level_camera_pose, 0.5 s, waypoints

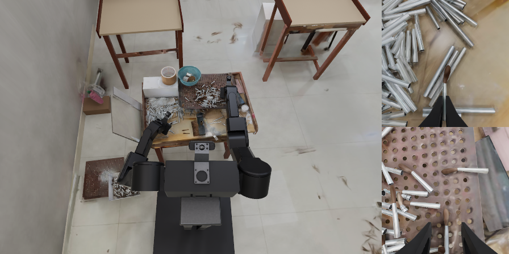R 252 1163 841, 1 90 44, 100 1 -4, 33. L -137 1236 640, 33 82 47, 82 0 -57, 4. Camera 1263, 1 89 46, 100 -1 0
R563791460501590544600501496033 L466809410533582547582500443004

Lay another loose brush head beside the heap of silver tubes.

R563795458501590544600501496034 L466809410533582547582500443000
